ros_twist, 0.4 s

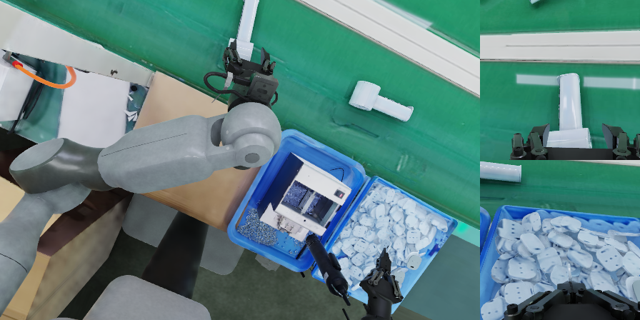R 280 -461 75, 72 -8 -69, 0 -99 11, 2. L 571 63 77, 59 27 -76, 19 -96 -19, 64. Camera 436 30 760, -15 -9 -98, 43 -90 1

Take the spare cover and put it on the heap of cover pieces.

right_twist: {linear: {x: 0.001, y: 0.000, z: -0.015}, angular: {x: 0.00, y: 0.00, z: 0.00}}
right_gripper: {position: 0.000}
left_twist: {linear: {x: 0.019, y: 0.016, z: -0.002}, angular: {x: -0.01, y: 0.03, z: 0.03}}
left_gripper: {position: 0.064}
